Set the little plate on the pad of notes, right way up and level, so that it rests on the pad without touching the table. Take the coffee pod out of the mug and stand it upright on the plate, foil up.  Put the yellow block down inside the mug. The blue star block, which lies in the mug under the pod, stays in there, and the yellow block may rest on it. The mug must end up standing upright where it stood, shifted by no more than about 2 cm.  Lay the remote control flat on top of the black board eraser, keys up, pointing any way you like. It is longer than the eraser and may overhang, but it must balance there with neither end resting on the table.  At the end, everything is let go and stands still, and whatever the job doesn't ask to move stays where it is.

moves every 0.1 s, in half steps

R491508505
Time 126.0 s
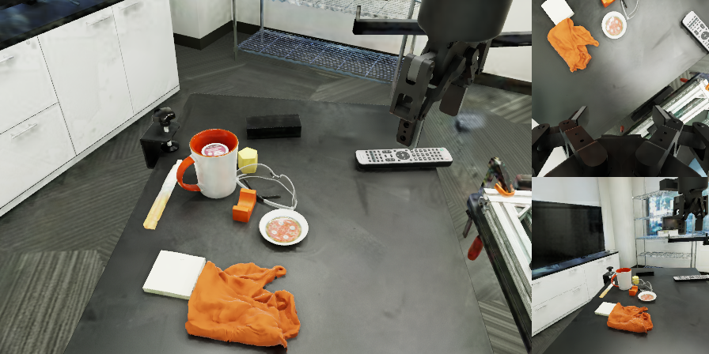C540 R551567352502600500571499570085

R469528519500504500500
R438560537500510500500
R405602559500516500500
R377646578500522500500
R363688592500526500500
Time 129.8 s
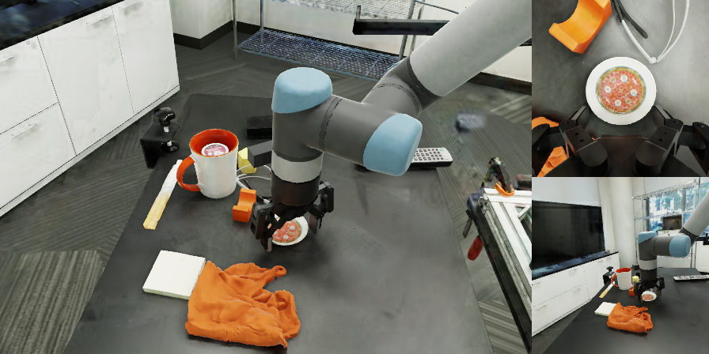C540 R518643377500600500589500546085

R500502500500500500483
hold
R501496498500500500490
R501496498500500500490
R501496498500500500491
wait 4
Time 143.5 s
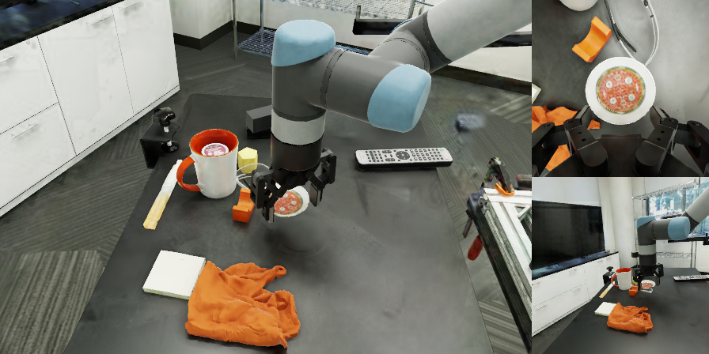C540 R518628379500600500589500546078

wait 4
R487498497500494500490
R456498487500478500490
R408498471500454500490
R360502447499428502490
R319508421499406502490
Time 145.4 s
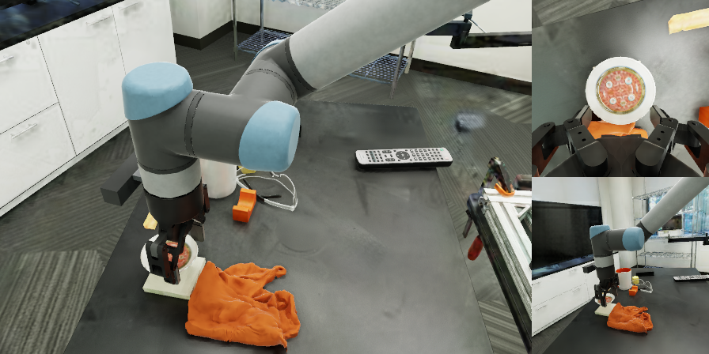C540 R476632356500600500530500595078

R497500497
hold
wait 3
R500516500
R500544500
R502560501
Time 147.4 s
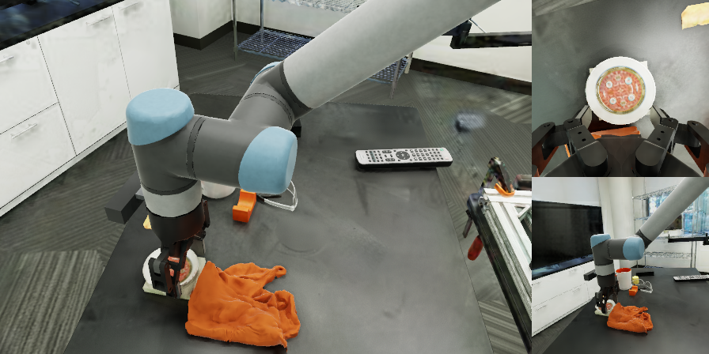C540 R476640356500600500530500595078

R499498502500500500507
R499498502500500500507
R499498502500500500507
hold
hold
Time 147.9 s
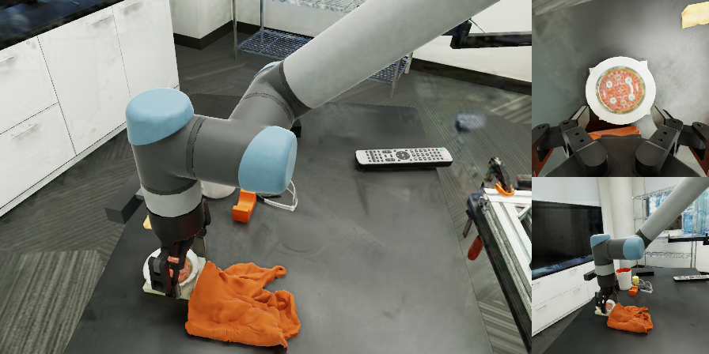C540 R476640356501600500530500595085

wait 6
R500488500
R500476500
R500464500
R500454500
R500450500
R500448500
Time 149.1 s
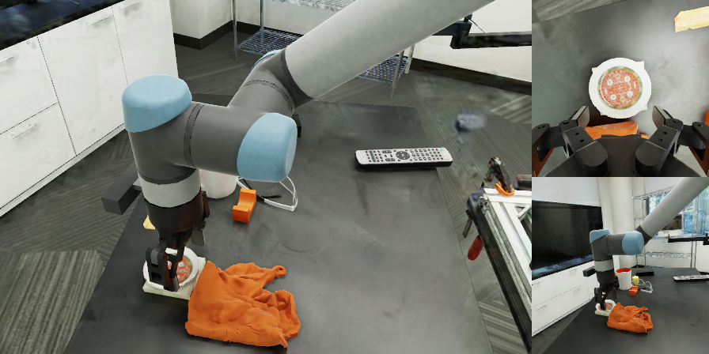C540 R476635356501600500530500595085

R500456500
R500462500502500501460
R500470500502500501460
R498478499502500501460
R498486499
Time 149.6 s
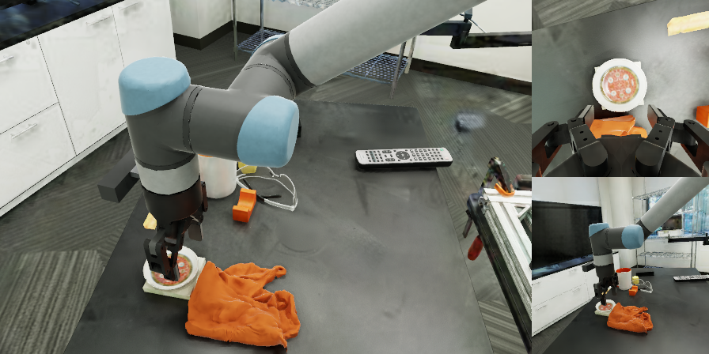C540 R476630356501600500530500595072

R498490499499500502460
R498494499499500502460
R500494497500500500460
R500496500500500500460
R500498500500500500464
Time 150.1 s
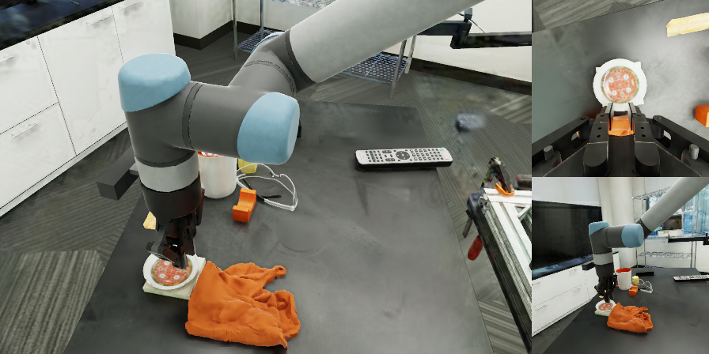C540 R476629356500600500530500595021

R500500500500500500479
R500500500500500500492
hold
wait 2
R500500503501498498500
R503500513505492497499
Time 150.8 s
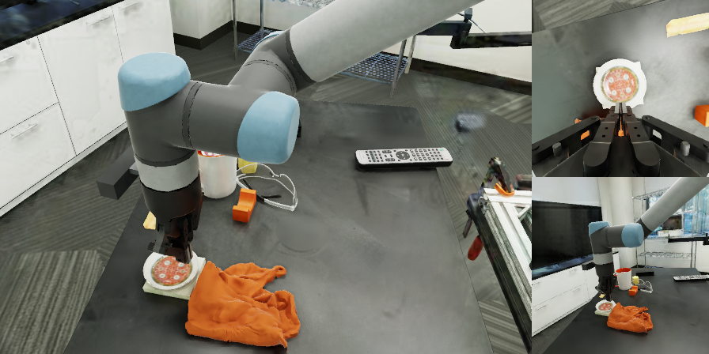C540 R476629356500600500530500595001

R506498528511482493499
R509498546519468487499
R514494565525456482499
R518490582530444473499
R521484597534434465499
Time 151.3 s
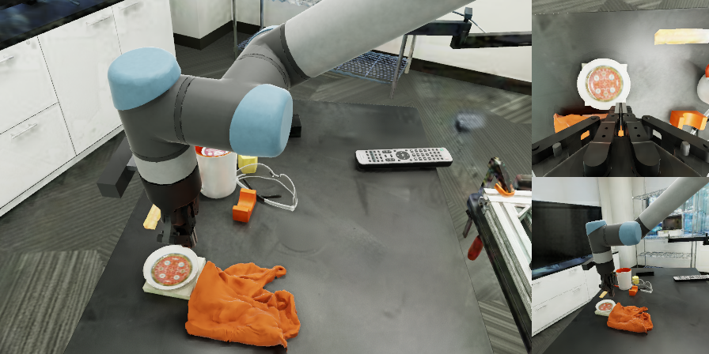C540 R477627364506599511513488599001

R523476607537424458499
R523468614538418451499
R522458619537414445499
R519450619535414438499
R517442615532416436499
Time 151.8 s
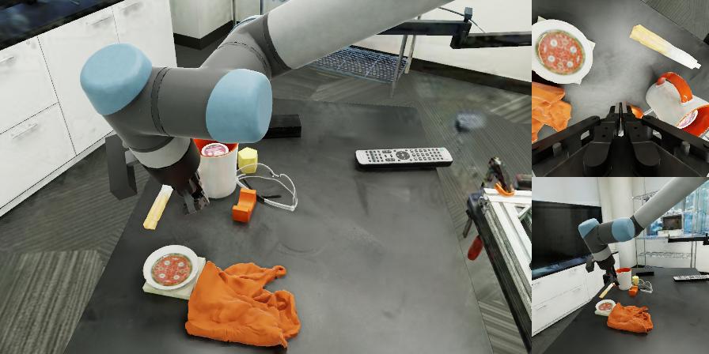C540 R481621381520591536467472590001

R514438609529420433499
R508436600526426433499
R505438589524434437499
R503442575518444443499
R500452560517456451499
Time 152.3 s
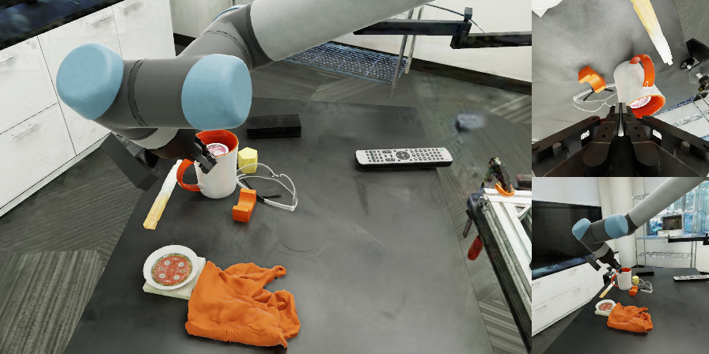C540 R482610396530576557429478567001

R500466541511468465499
R500482526506480477499
R499494514504488485499
R499502507502494491499
R500506503499496494499
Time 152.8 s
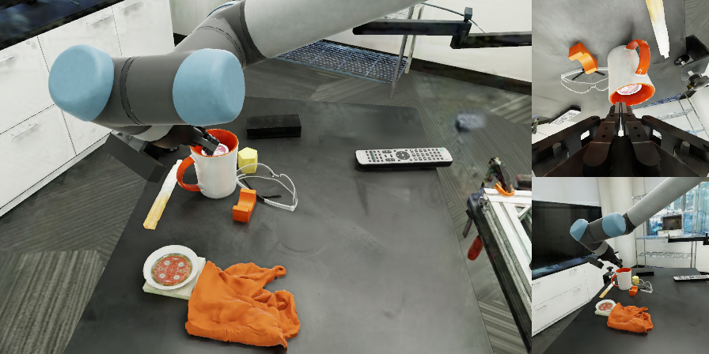C540 R482606400532570563420485558001

R500506500
R500508500
R500506500
R500504500
hold
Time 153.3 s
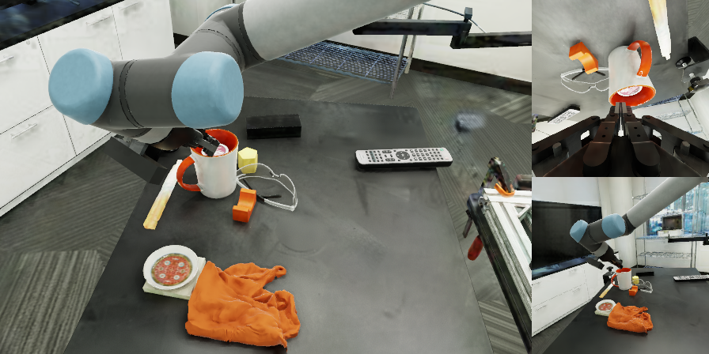C540 R482607400533570563419487557001

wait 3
R502500510503504497499
R509506536505510488499
R518512569507518475499
R525516598512524463499
R531516611511526458499
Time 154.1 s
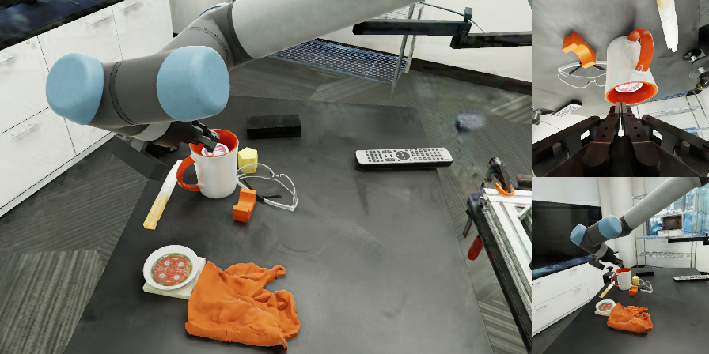C540 R484609407543565563422492562001

R530514599510522462499
R521508572507516472499
R514506545506510484499
R508502525502506491499
R504502514
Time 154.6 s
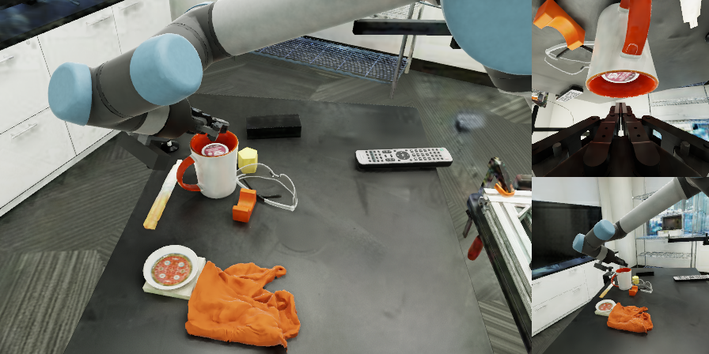C540 R486610417555557561426500567001

R502500507
R502500504
hold
hold
hold
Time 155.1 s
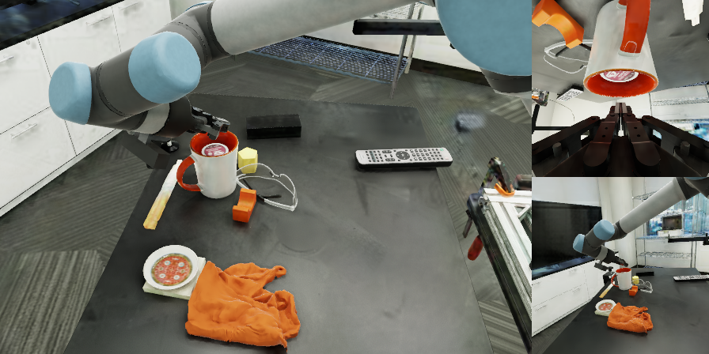C540 R487610418557556560427500568001

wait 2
R497500500500488500499
R496502502500478500499
R493502502500468500499
R493500502502460501499
R492498501502456501499
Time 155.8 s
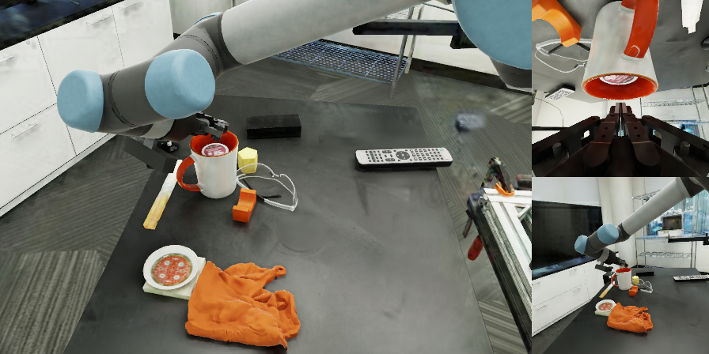C540 R486611418549556567419501559001

R492496501502456501499
R492494501500454500499
R492494501500454500499
R490494500500454500499
R490494500500454500499
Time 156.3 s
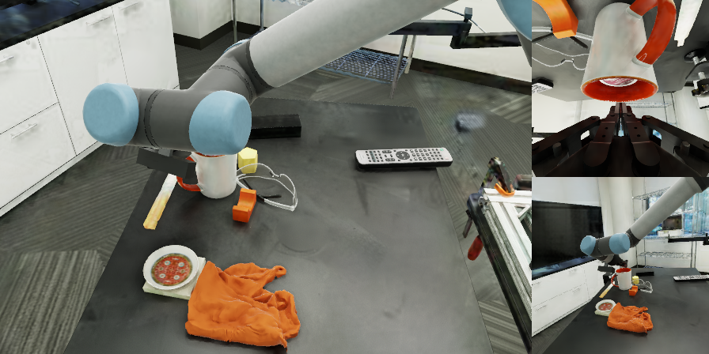C540 R485612419534556575409501541001

R490496500502454501499
R491496498502454501499
R493500499502456501499
R493502499502458501499
R496502499502468501499
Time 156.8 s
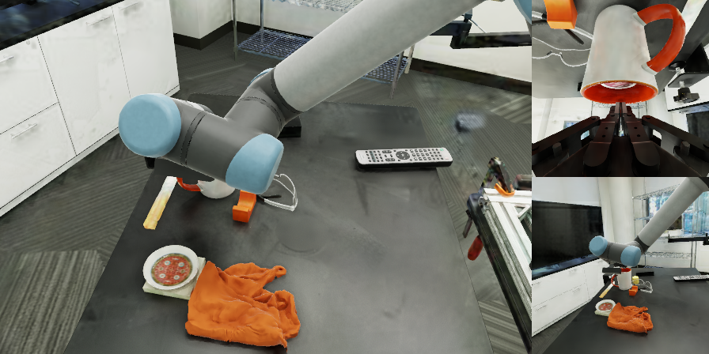C540 R483613419516556581402501519001

R497504500500478500499
R498506499500486500499
R500510500500492500499
R500512500
R500514500
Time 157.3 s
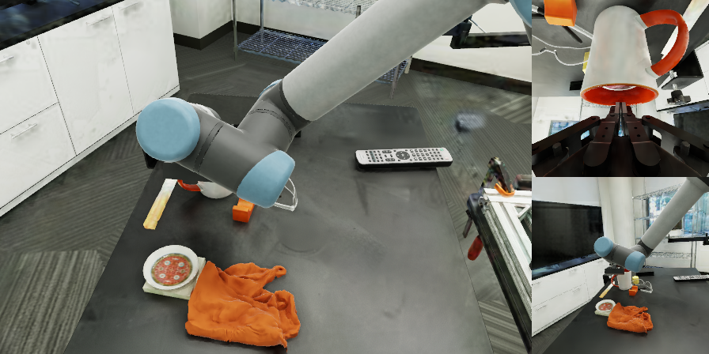C540 R483614420508556583400500509001

R501514498
R501514498
R501514498
R501512498
R501512498
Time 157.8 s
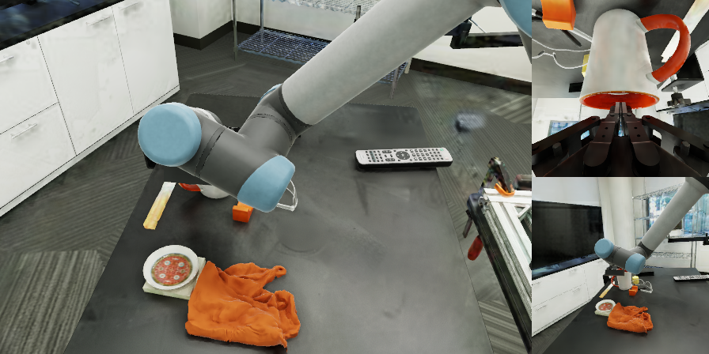C540 R483615420507556583400500509001

R501510498
R501512498
R501512498
R501512498
R501512498
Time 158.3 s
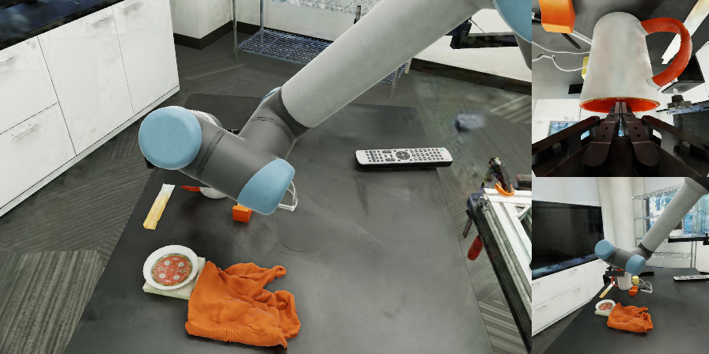C540 R483617420507556583400500509001

R501510498
R501510498
R501510498
R501508498
R501508498
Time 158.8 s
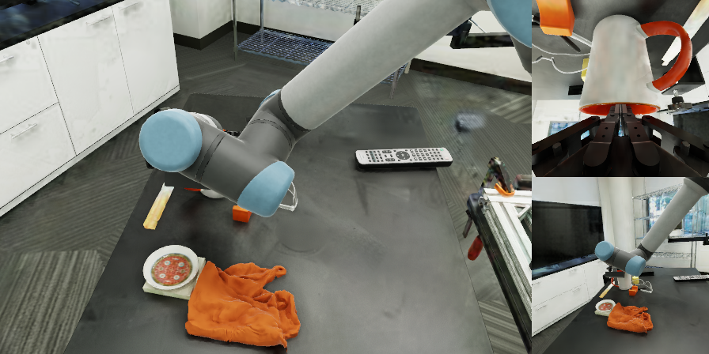C540 R482617420507556583400500509001

R501506498
R501504498
hold
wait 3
R500500497497498500499
R499500494494498501499
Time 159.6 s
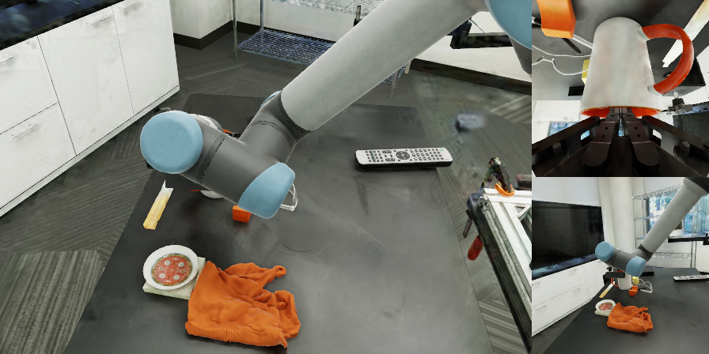C540 R483618419507556583400500508001

R499500492494500501499
R499500492486500501499
R501500493480500502499
R501500496475500503499
R500502497469500503499
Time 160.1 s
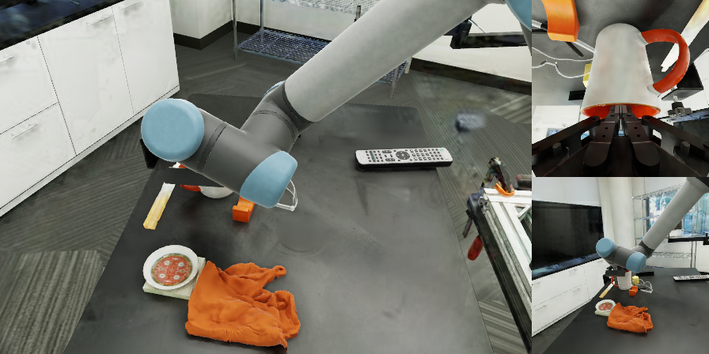C540 R483618419507562578400500508001

R498502499469500503499
R500502500466500503499
R500502500466500503499
R499500502466500503499
R499496502468500505499
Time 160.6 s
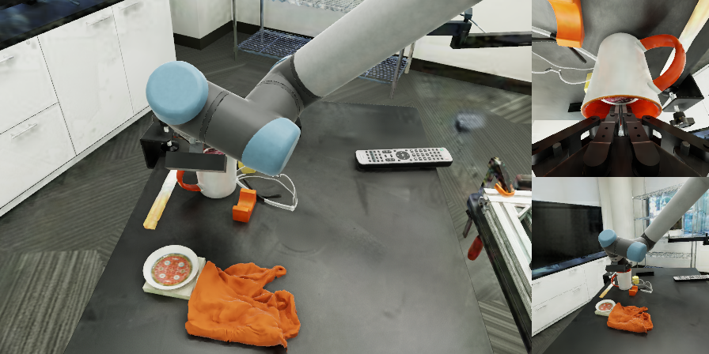C540 R483620419506575566400501508001

R497494503468500505499
R497494503468500505499
R497494503469502503499
R497494503469502503499
R497492503469502503499
